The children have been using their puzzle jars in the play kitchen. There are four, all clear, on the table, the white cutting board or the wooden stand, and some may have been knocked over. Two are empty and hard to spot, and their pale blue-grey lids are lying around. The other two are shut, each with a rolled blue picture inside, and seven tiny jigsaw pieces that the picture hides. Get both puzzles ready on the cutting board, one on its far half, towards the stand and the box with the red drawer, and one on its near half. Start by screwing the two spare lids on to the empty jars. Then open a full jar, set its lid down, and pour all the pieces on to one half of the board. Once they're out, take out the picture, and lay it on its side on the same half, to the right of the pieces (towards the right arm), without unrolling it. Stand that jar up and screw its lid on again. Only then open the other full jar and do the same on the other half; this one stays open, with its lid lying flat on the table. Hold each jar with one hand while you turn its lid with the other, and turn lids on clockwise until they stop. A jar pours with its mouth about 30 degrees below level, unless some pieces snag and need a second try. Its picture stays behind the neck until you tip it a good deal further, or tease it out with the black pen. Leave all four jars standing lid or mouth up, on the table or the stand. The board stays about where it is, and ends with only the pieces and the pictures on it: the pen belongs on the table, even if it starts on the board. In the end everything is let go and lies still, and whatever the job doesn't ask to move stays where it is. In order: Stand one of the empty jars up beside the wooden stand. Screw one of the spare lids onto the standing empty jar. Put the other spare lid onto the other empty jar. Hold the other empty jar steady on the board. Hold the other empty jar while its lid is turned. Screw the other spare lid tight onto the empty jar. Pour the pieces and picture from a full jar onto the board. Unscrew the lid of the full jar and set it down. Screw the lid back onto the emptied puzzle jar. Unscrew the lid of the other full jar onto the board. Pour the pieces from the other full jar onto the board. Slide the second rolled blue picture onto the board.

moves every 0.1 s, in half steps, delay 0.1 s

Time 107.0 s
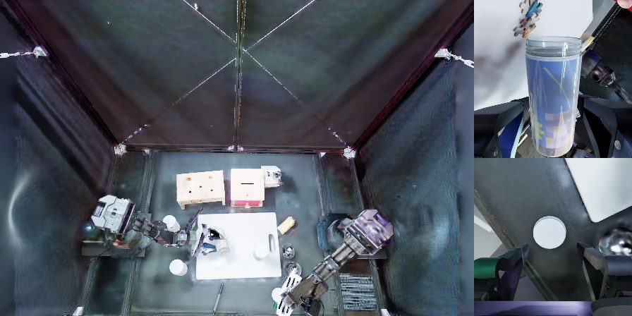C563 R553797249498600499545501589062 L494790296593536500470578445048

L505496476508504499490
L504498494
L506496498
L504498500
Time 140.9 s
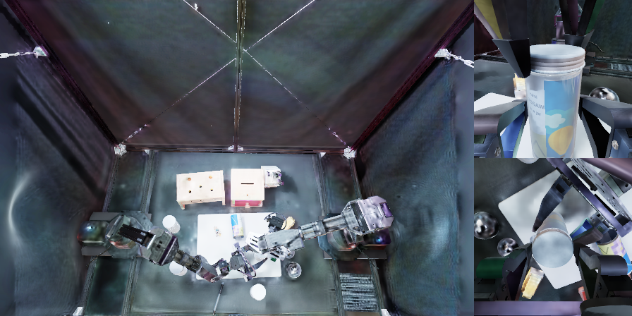C563 R533778287500600500406500535052 L537788288593505536464500593045

R496494502500406500490
R496494500500406500490
R496494502500406500490
R497496499500412500490
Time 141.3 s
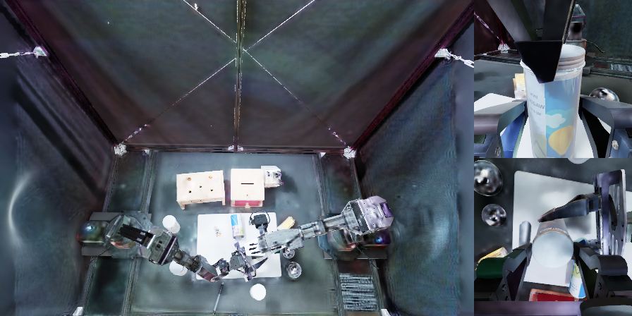C563 R533778287499600500404499472052 L537788288593505536464501593045

R497498499499420498490
R498496501499442498490
R500496500499462498490
R500496500499478498490
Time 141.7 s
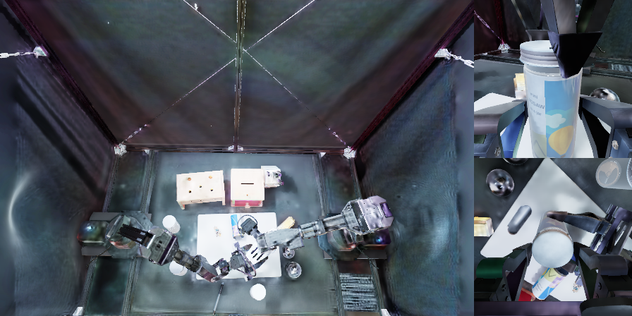C563 R532777287499600500427499431052 L537788289593506536464501593045

R499492498500484500490
R499486498500486500490
R499482498498488501490
R502480499499494498490
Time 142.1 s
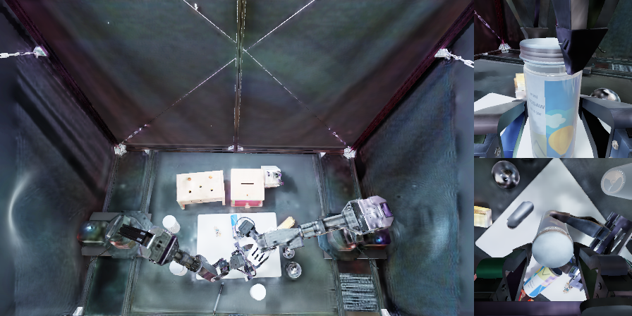C563 R532776288499600500436499423052 L537788289593506536463501593045

R502478499
R504484498
R505492496
R503496497
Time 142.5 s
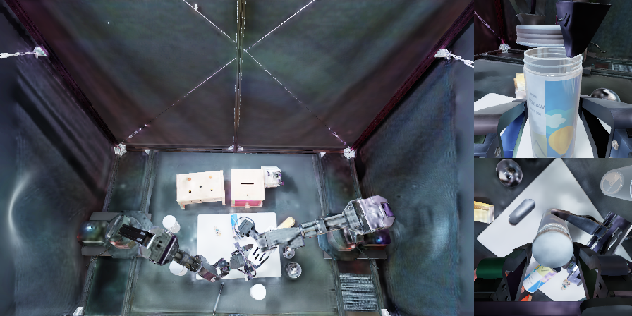C563 R532773288499600501438500422052 L537788289593506536464501593045

R503496497 L499504498
R503496497
R502498495
hold
hold
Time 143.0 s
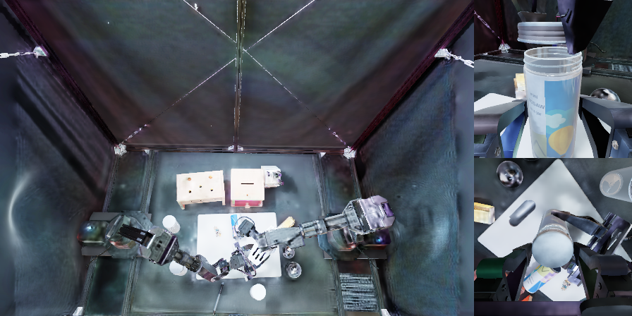C563 R533773288499600500437500422052 L537788289593506536464501593045

hold
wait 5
R500480500
R497460499499498503490
R509442485502470504490
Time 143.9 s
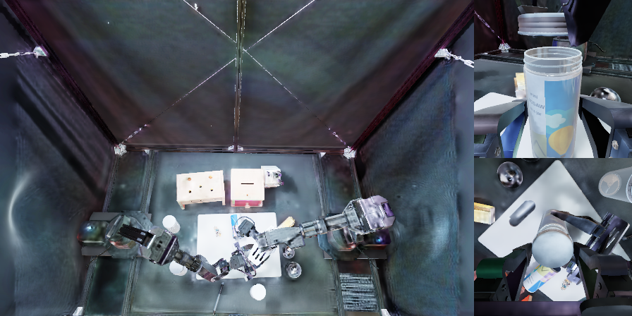C563 R532771288499600500437499422052 L537788289593506536463501593045

R518436471503442503490
R534444450508408503490 L500480500
R541454436510386503490 L498464501
R548478431511378500490 L481462506509504505490
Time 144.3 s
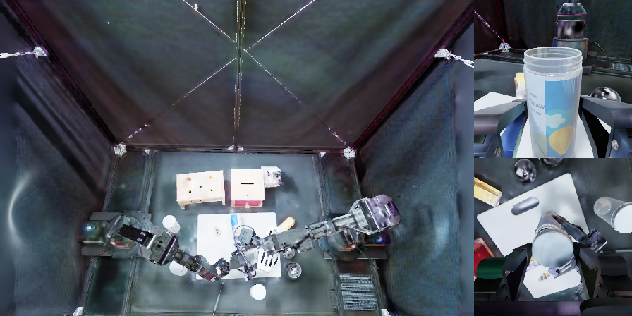C563 R536761283497600501473501404052 L537788289593506537463501593045

R549500435510376498490 L461464509518510508490
R546522438508376499490 L436460513534528521490
R546542443507376497490 L419452513545542531490
R541564447509376494490 L424450520546544533490
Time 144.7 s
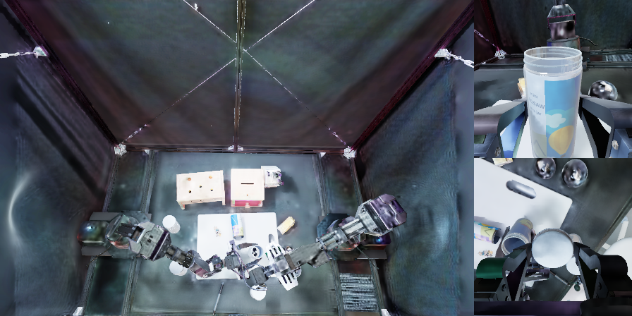C563 R543760271495600503550505414052 L529783289596510527475484595045

R540580449508376493490 L432460523542538530490
R536588451507376491490 L442474521538532525490
R535592453505376491490 L448482517532528521490
R533598454505376491490 L449490518532526520490
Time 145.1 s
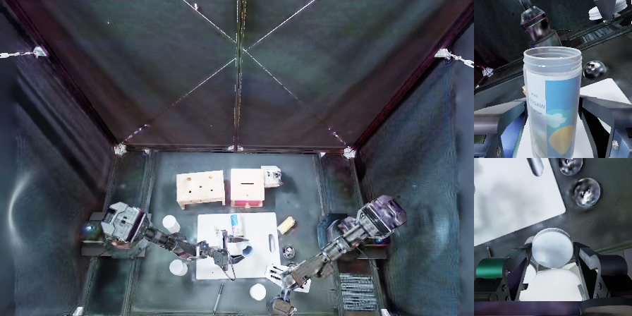C563 R549771263495600502597506476052 L518776291597522508502457590045

R533598454503376492490 L451492522531524518490
R528604458503378492490 L449496523531524518490
R525610462503378492490 L450500525531524518490
R519610466503392492490 L452504526534522519490
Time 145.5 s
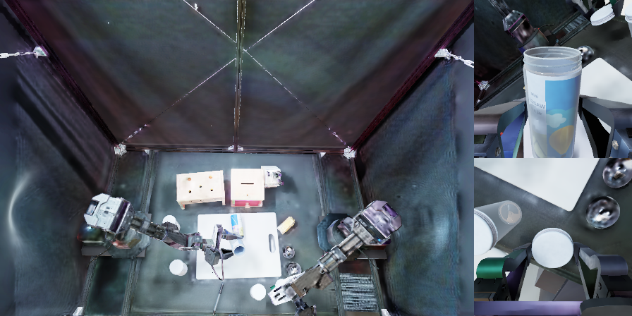C563 R551786255496600500584504553052 L510774293595531497521442578045

R517608474505406491490 L450510527535522518490
R516590485503442492490 L450514527535520518490
R516574496503472492490 L452514526535520518490
R518556501502490495490 L455516527537518517490
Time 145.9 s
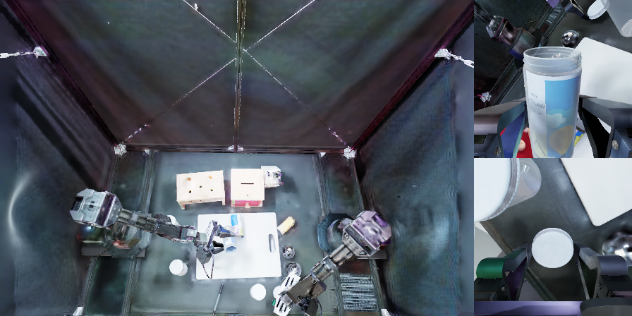C563 R551800250497600499548502588052 L503774296591541492537429560045

R517546504502496495490 L457520526537518517490
R514528503 L464526523536520515490
R512516502503498497490 L468528522536522514490
R512510504503498497514 L480542519537524511490
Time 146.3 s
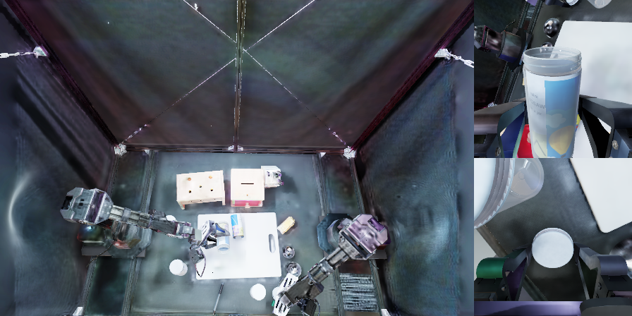C563 R551805249497600498546503589052 L497776299586550490550421535045

R512510504501500497512 L486556514539524510490
R511504500501500497510 L504566505549530504490
R510500498499500498500 L516570498559538498490
R511474500 L520564490561540495490
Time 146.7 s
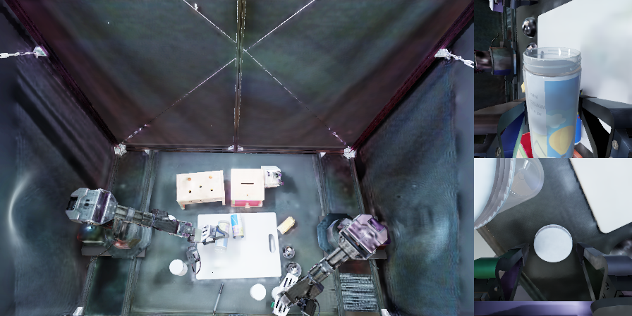C563 R551805249497600498546503589062 L496783300584554490554416499045

R508448499 L518558482561538495490
R509422501 L514542481546530496490
R508408499 L512530482533522497490
R508420499 L507520491523514499490
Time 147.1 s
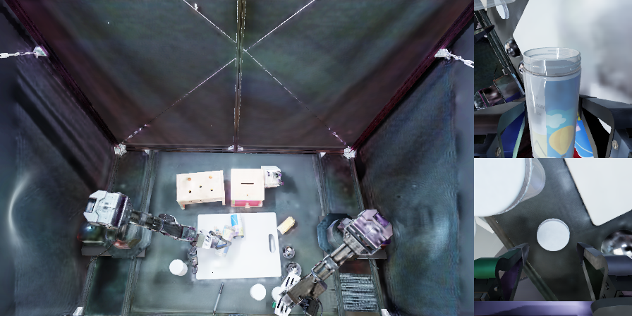C563 R551795249497600498546503589062 L499791297583554490545422457045

R508438499 L504516494517510500490
R510468498 L504512494513508501490
R510490498 L502510495513508501490
R510504498501498497500 L504506494513508499490
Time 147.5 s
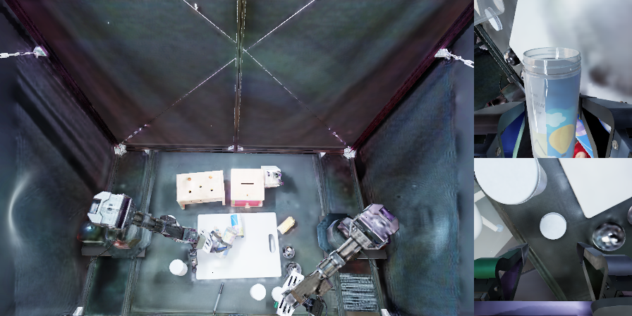C563 R552785250497600498546503589062 L500793296583554490540427444045

R511510500 L505502496513508499490
R510508498 L506494493516508496490
R511508500 L505490491516510496490
R511508500 L504488490516510496490
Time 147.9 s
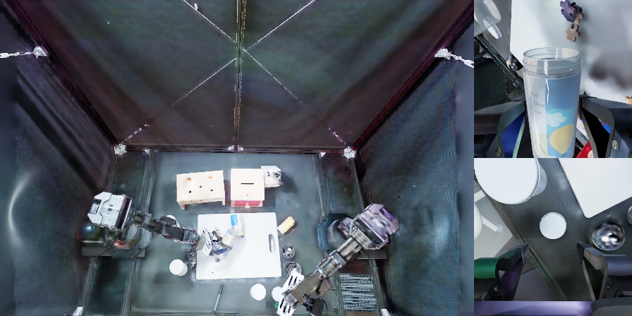C563 R552785250497600498546503589062 L500792295584554490535433434045

R511508500 L503490492514508497490
R511508500 L500498496509504501490
R511508500 L498506501
R509508501 L498506501
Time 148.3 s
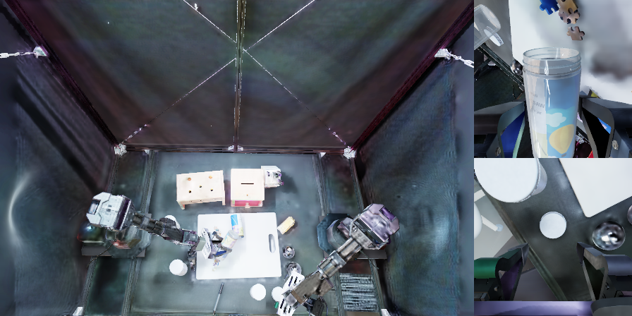C563 R552785249497600498546503589062 L500792293584554490531438427045

R504504500 L501504502
R503504501 L502504504497498503490
L506504509494496502490
L512504525486490503490
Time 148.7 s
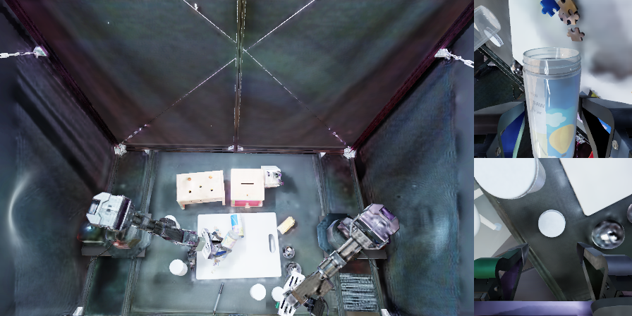C563 R553785250498600498546502589062 L500792293584554489530438427045

L518506544478484505490
L514506546483484505490
L508506536489488505490
L504504516494494502490
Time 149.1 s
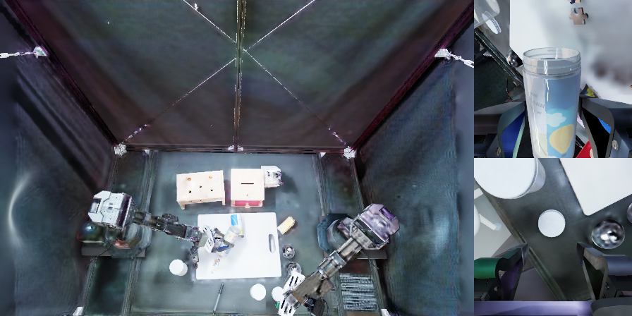C563 R553785250498600498546502589062 L502791298584554489535432436045

L502504510496496502490
L502504510
L502504510
L502506510497496503490
